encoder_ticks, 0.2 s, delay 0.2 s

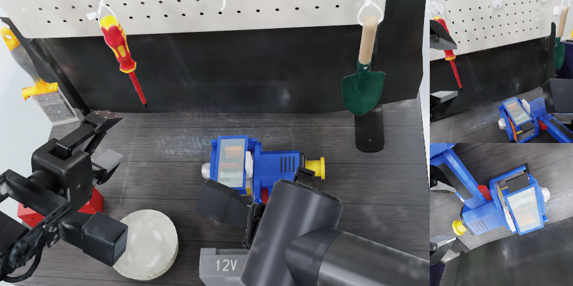R joints -48 -34 86 -95 -33 60 -21, 500 -142 103, 67 1 -75, 70 -33 63, 63. L joints -55 51 -97 -128 -31 59 -13, 491 99 290, 84 -31 -44, -38 23 -90, 60. Camera 154 -200 856, 49 23 -84, 12 -97 -19
1504,1664,3023,963,1668,2725,1805,63,1427,2630,947,587,1691,2714,1904,60

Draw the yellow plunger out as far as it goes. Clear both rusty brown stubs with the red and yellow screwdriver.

1409,1658,3204,1051,1830,2615,1929,62,1289,2609,776,611,1491,2743,1746,60
